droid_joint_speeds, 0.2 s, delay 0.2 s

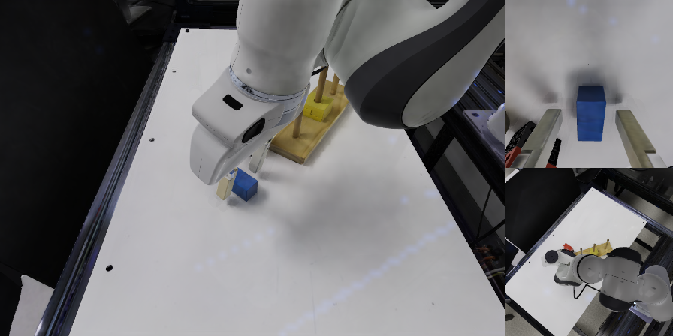R joints 37 29 -21 -126 0 161 -76, 571 124 26, 16 -14 -98, 65 76 0, 61. Camera 562 454 402, -2 -68 -73, -100 1 2

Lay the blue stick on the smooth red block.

[0.01, 0.01, -0.01, 0.00, 0.02, 0.00, -0.01, 0.20]
